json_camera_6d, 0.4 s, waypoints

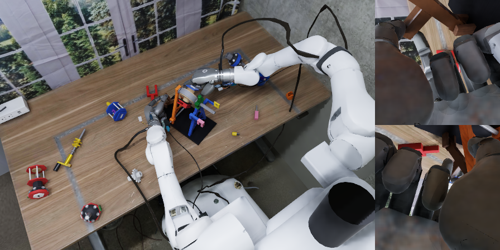R 11 -132 1226, -47 60 65, 73 68 -9, 27, tips -58 -135 235, -56 -171 236, -24 -130 145, -1 -129 144, 15 -131 138. L -100 -130 1225, 62 -68 40, -46 9 88, 13, tips -51 157 218, -52 179 219, -26 152 124, -7 162 127, 13 158 114. Camera 1093, 0 -50 -87
{"right": {"position": [0.011, -0.132, 1.226], "rotation": [0.491, -0.431, 0.757, 0.732, 0.675, -0.090], "gripper": 0.027, "thumb": [-0.058, -0.135, 0.235], "index": [-0.056, -0.171, 0.236], "middle": [-0.024, -0.130, 0.145], "ring": [-0.001, -0.129, 0.144], "little": [0.015, -0.131, 0.138]}, "left": {"position": [-0.100, -0.130, 1.225], "rotation": [0.637, 0.727, 0.258, -0.463, 0.093, 0.882], "gripper": 0.013, "thumb": [-0.051, 0.157, 0.218], "index": [-0.052, 0.179, 0.219], "middle": [-0.026, 0.152, 0.124], "ring": [-0.007, 0.162, 0.127], "little": [0.013, 0.158, 0.114]}}

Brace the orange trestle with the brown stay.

{"right": {"position": [0.012, -0.132, 1.226], "rotation": [0.494, -0.438, 0.751, 0.736, 0.671, -0.092], "gripper": 0.029, "thumb": [-0.058, -0.136, 0.235], "index": [-0.056, -0.170, 0.235], "middle": [-0.024, -0.130, 0.145], "ring": [-0.001, -0.129, 0.144], "little": [0.015, -0.132, 0.138]}, "left": {"position": [-0.099, -0.128, 1.224], "rotation": [0.620, 0.729, 0.291, -0.485, 0.064, 0.872], "gripper": 0.000, "thumb": [-0.052, 0.157, 0.219], "index": [-0.053, 0.180, 0.219], "middle": [-0.026, 0.152, 0.124], "ring": [-0.007, 0.162, 0.127], "little": [0.013, 0.158, 0.114]}}
